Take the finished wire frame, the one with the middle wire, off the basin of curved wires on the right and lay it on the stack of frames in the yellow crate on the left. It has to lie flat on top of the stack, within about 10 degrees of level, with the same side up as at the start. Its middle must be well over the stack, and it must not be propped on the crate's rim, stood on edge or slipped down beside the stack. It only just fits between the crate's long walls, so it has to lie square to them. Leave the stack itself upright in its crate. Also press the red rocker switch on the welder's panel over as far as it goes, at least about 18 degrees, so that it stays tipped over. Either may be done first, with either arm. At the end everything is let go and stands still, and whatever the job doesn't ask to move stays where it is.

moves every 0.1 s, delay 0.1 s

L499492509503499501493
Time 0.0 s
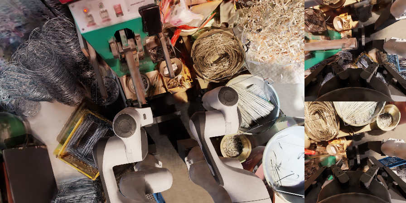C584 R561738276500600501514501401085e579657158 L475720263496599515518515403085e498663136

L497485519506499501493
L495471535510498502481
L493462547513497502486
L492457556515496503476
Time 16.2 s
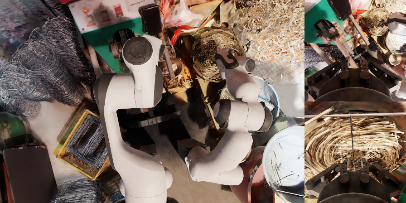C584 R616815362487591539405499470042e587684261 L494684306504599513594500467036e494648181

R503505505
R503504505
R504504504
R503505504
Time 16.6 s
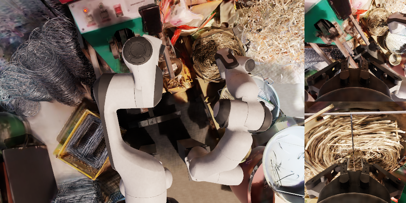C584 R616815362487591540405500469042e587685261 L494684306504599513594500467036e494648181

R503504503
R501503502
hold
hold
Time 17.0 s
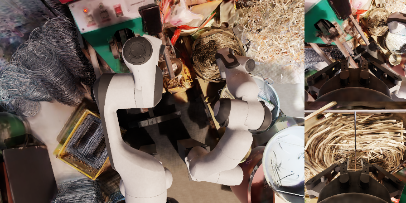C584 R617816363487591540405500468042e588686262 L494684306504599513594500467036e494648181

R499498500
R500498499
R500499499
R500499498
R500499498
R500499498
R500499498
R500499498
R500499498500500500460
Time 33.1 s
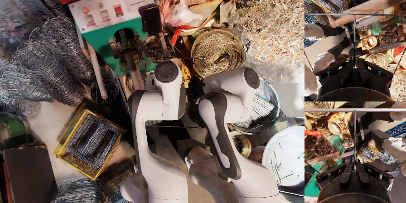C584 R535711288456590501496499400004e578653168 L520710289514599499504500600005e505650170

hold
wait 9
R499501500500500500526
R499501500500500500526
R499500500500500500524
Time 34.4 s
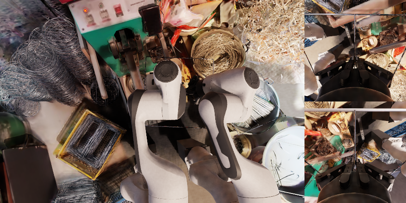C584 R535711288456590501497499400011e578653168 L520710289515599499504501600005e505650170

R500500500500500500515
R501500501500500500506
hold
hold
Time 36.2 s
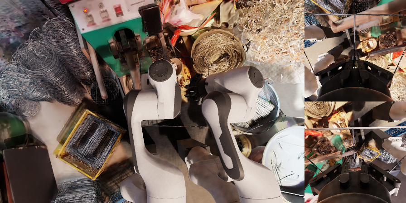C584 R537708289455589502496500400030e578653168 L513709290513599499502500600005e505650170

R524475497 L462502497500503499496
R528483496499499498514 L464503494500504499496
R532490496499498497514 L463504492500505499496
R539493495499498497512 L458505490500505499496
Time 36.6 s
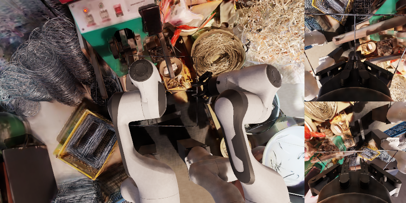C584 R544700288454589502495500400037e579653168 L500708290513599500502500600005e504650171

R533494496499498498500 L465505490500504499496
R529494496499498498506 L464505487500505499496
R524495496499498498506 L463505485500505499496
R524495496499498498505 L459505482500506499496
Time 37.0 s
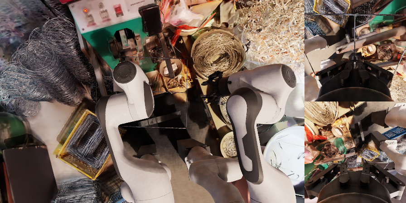C584 R554699288454589502495500400047e580653167 L488708288513599500503500600005e503650171

R519496496499498498500 L467504484500505499496
R513497497499498498500 L466504483500506499496
R508498497499498497500 L465504482500506499496
R505498497499498497500 L460504481500506499496
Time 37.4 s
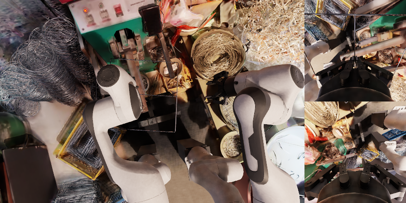C584 R558698288454589503495500400049e580653167 L477708285513599499506500600005e502650171

R504498497499498497500 L469504483501505499496
R503498497499498497500 L467504483501506499496
R503498498 L466505481501506499496
L461505479500507499496
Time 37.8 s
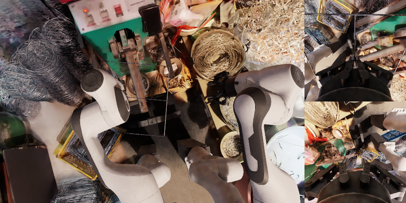C584 R559698287455589502495500400049e580653167 L465708281512599499509500600005e501650171

L470505482500506499496
L469506481500505499496
R499501501 L468506481500506499496
R499501502 L463507479500506498496
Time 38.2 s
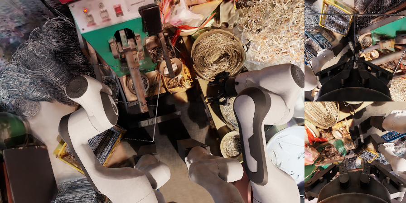C584 R559698287456590501496500400049e580653167 L454708277512599499511500599005e500649170

R500501502 L471507482500506498496
L469507481500506498496
L468508481500506498496
L463508479500506498496
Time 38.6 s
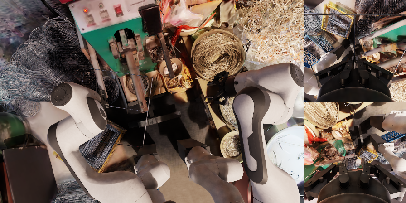C584 R559698287457590501496499400049e580653168 L444708271511599499514500599005e499649170

L471508483500505498496
L470508482500506498496
L468508481500506498496
L464508479500507498496
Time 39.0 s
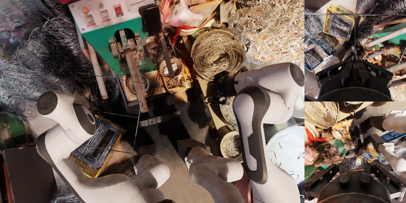C584 R559698287457590501496499400049e580653168 L434709265511599498516500599005e498649170

L471507484500506498496
L469506483500506498496
L467506483500506498496
L462506480500506498496
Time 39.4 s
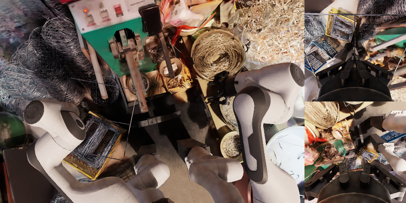C584 R559698287457590501496499400049e580653168 L424710258512599498519500598005e496649171

L469505485500505498496
L468506483500505498496
L467506482500506499496
L463506479500506499496
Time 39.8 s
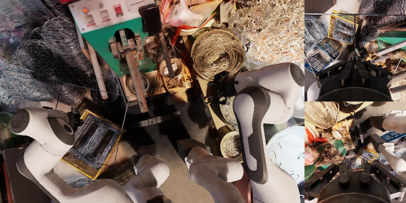C584 R559698287457590501496499400049e580653168 L414711252512599498520500598005e494649172

L470505484500506498496
L468506483501506498496
L466507482500506498496
L462508478500506499496
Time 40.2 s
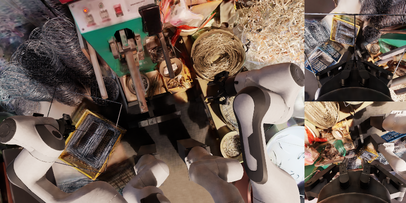C584 R559698287457590501496499400049e580653168 L405712245512599497523500597005e492649173

L469507483500505499496
L467510483501505499496
L466512483501506499496
L461515480501506499496
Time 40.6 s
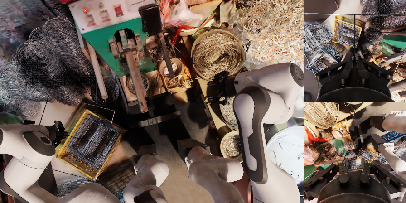C584 R559698287457590501496499400049e580653168 L396713238512599497525500597005e489648175

L467514485501506499496
L466518485501506500496
L465522485501506500496
L462525483501506500496
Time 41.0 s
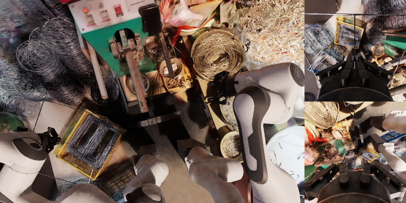C584 R559698287457590501496499400049e580653168 L388716231513599496527500596005e485648177

L469522487500506500496
L469526487500506500496
L469530488501506500496
L467535486501506501496
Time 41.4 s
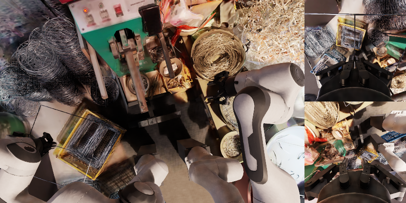C584 R559698287457590501496499400049e580653168 L380722225513599496530500596005e481649180

L473530489501505500496
L476535491501505500496
L479539493501506500496
L478545493502506500496
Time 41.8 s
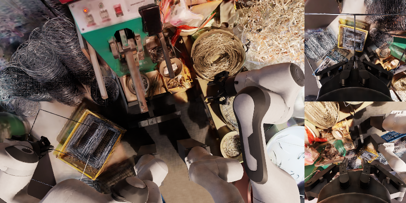C584 R559698287457590501496499400049e580653168 L372730221513599494532501595005e476649183

L484539495502505500496
L487543495503505500496
L489546497503505500496
L489551498504505500496
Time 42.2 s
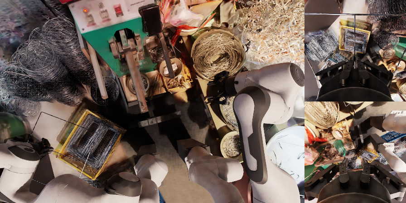C584 R559698287457590501496499400049e580653168 L367740217512599492535503594005e471651187

L492543500504504499496
L494545501504503499496
L495547502504503499496
L495552502504504500496
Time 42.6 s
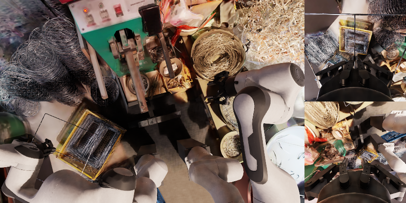C584 R559698287456590501496499400049e580653168 L365751216512599492537503593005e467652190

L497544502504503500496
L498546502504503500496
L499548503504503500496
L500552503504503500496
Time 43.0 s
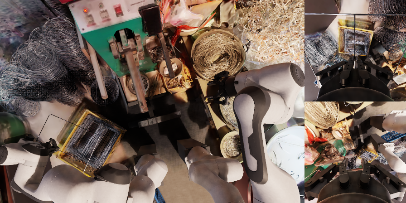C584 R559698287456590501496499400049e580653168 L363763215512599492539503592005e463654193

L500543503504503500496
L501545503503503500496
L500547503503503500496
L501552504504503500496
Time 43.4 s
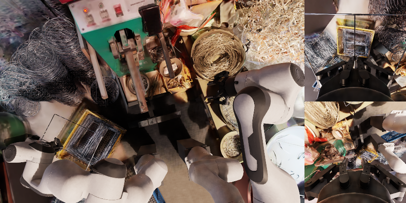C584 R559698287456590501496499400049e580653168 L363775215512599492541502591005e459656197

L501544504503502500496
L501546503503502500496
L501548503503503501496
L500552504503503501496
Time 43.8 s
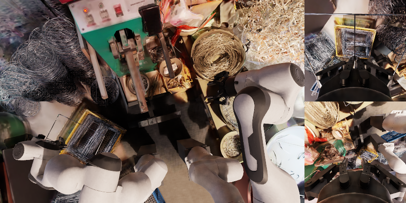C584 R559698287456590501496499400049e580653168 L363787215513599492542502591005e453660201

L501543503503502501496
L501545502503502500496
L501547502503502501496
L500551501503503501496
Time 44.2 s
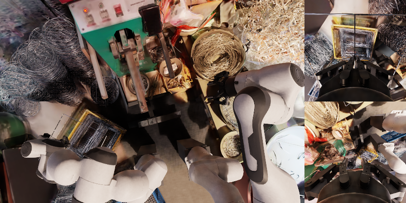C584 R559698287456590501496499400049e580653168 L364799216513599493543501590005e448664205

L500543501502502501496
L500545500502502501496
L499546501502502501496
L497550502502503501496
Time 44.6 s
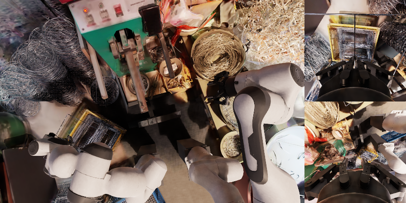C584 R559698287456590501496499400049e580653168 L364811216513599493545501589005e443669208

L497542501502503501496
L495545501502502501496
L495547501502502501496
L494551501502502502496
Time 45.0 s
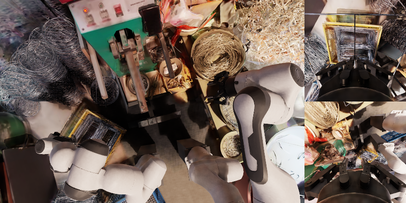C584 R559698287456590501496499400049e580653168 L365822216513599493546500589005e437676211

L495543500501502502496
L495545500501502502496
L495543500501502501496
L494542501502502502496
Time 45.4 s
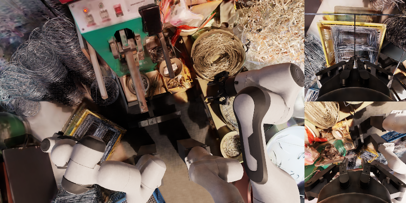C584 R559698287456590501496499400049e580653168 L365834216513599493547500588005e432683214

L494539500502502502496
L494533499502502502496
L494527499
L494523499
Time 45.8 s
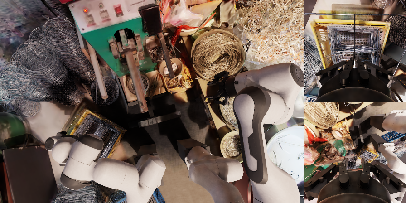C584 R559698287456590501496499400049e580653168 L365843217514599493548499587005e427690215

L494519499
L495518499
L496517499
L496517499
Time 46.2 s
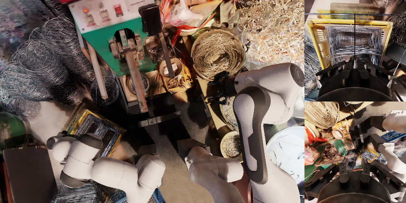C584 R559698287456590501496499400049e580653168 L365848217514599493549499587005e425693215

L497516499501502502496
L496514499
L496511499
L496509498
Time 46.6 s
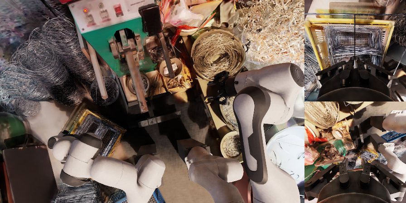C584 R559698287456590501496499400049e580653168 L365850217514599493549499587005e424695215

L496507498
L497506498
L497506498
L497506498
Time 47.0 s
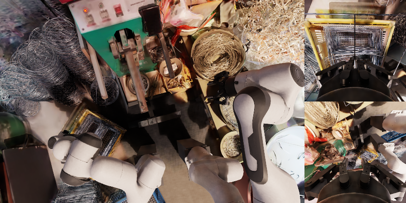C584 R559698287456590501496499400049e580653168 L364851217513599493550499587005e424696216

L498505498
L499504498
L500502499
hold
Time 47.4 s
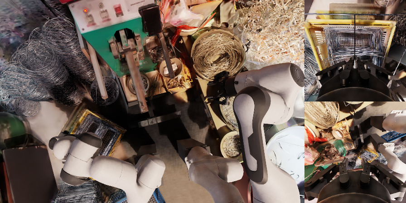C584 R559698287456590501496499400049e580653168 L364853216512599494550499586005e424697216

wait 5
L503511498499500498496
L506523496497500495496
L509537494496500493496
L511548493495500491496
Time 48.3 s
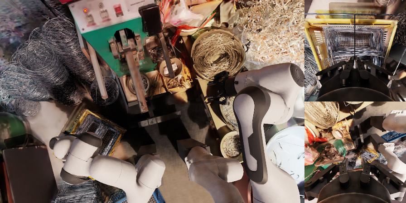C584 R559698287456590501496499400049e580653168 L365855216513599493551499586005e423700216

L510553492494500490496
L506541493495500492496
L502537495496500494496
L499532496496499496496
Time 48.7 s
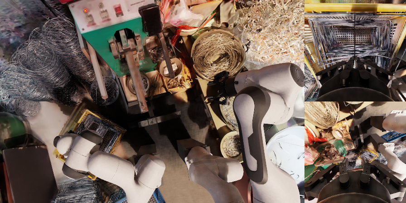C584 R559698287456590501496499400049e580653168 L369868214520597490552498586005e420710218

L498528496497499497496
L498522497497498497496
L496519499497498497496
L493515501498498498496
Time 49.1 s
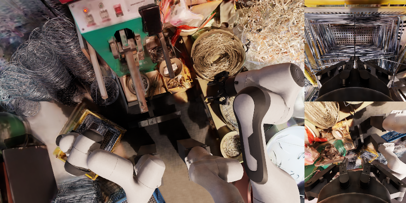C584 R559698287456590501496499400049e580653168 L369876214522597489552498585005e418718219

L492512502498498498496
L492510502498498498496
L494510501499498500496
L495510500501499503496
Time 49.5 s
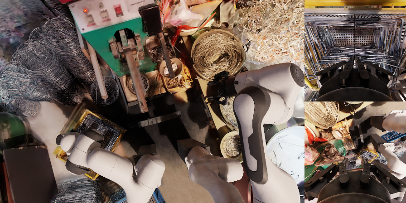C584 R559698287456590501496499400049e580653168 L367879215522597489552498585005e418722219

L497509500501499504496
L497509500502499505496
L498507500503499506496
L498504500502500504496
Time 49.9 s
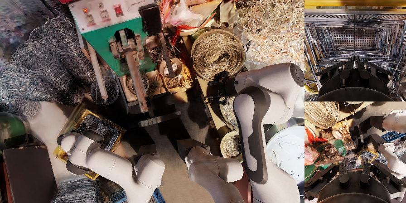C584 R559698287456590501496499400049e580653168 L366882215519598490551499586005e417724218

L499501500502500503496
hold
hold
L499498501
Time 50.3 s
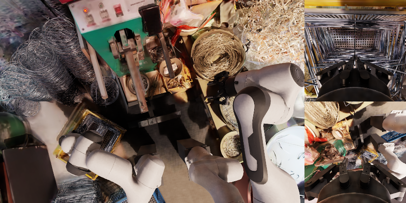C584 R559698287456590501496499400049e580653168 L366883215516598492551499586005e417725217

L499498501
L499498501
L499497501
L499497501
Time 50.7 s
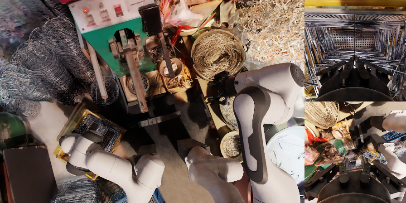C584 R559698287456590501496499400049e580653168 L366884215516598492551499586005e417725217

L499497501
L499497501
L499497501
L499497501
L499498501
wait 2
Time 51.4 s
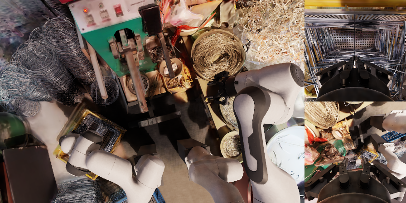C584 R559698287456590501496499400049e580653168 L366883215516598492551499586005e417724217

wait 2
L500500500
L502500499
L502500499500500500515
L502500499500500500515
L502500499500500500514
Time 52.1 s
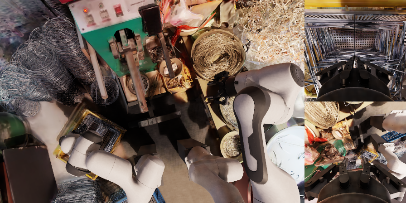C584 R559698287456590501496499400049e580653168 L365883215515599492551499586010e417724216

L505502497499500499506
L508505495
L509506494
L508505495
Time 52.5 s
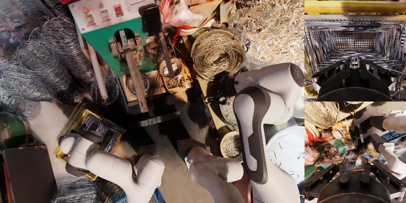C584 R559698287456590501496499400049e580653168 L365882216514599493551499586020e417723216

L504504497
L501503498
L499503499
L499502500
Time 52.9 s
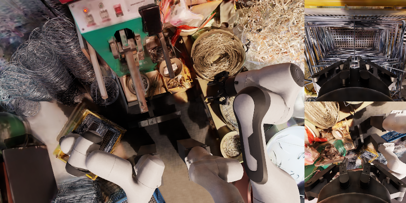C584 R559698287456590501496499400049e580653168 L367882215516598492551499586020e417723216

L498492500500500500506
L498482500500500500506
L498464500500500500514
L499447500500500500510
L502434499500500499517
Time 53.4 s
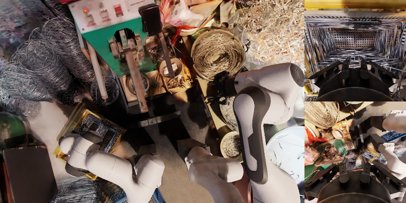C584 R559698287456590501496499400049e580653168 L365880215515599492551499586032e417721216

L505427500499500499510
L509433500499500498514
L512441499499500498505
L514460499499500497505
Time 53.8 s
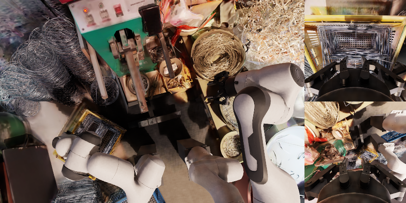C584 R559698287456590501496499400049e580653168 L363864215513599493551500586048e420708217

L514475497
L512487497
L510492496
L508494497
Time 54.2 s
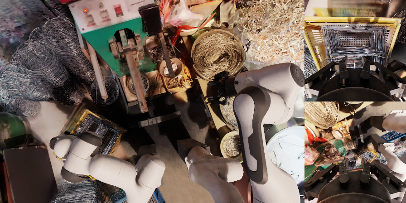C584 R559698287456590501496499400049e580653168 L364857215514599493551499586050e422701217

L507493498
L505493499
L503493500
L502495500
